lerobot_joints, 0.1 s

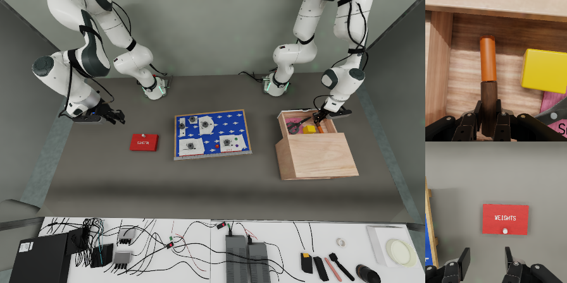R joints 28 -18 -22 -121 -7 107 9, 481 -498 389, 5 2 -100, 0 -100 -2, 50. L joints -1 -18 31 -161 15 157 7, 380 705 162, 20 5 -98, 16 -99 -2, 22. Camera 833 38 1054, -33 -4 -94, 0 100 -4
{"right_j1.pos": 27.6, "right_j2.pos": -18.0, "right_j3.pos": -22.0, "right_j4.pos": -120.9, "right_j5.pos": -6.7, "right_j6.pos": 106.9, "right_j7.pos": 9.1, "right_grip.pos": 56, "left_j1.pos": -0.9, "left_j2.pos": -18.0, "left_j3.pos": 30.9, "left_j4.pos": -161.4, "left_j5.pos": 15.3, "left_j6.pos": 156.5, "left_j7.pos": 6.8, "left_grip.pos": 24}

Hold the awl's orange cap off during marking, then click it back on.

{"right_j1.pos": 27.3, "right_j2.pos": -11.8, "right_j3.pos": -23.5, "right_j4.pos": -113.4, "right_j5.pos": -4.9, "right_j6.pos": 102.7, "right_j7.pos": 6.2, "right_grip.pos": 56, "left_j1.pos": -1.0, "left_j2.pos": -17.6, "left_j3.pos": 32.9, "left_j4.pos": -163.8, "left_j5.pos": 15.4, "left_j6.pos": 160.5, "left_j7.pos": 9.7, "left_grip.pos": 0}
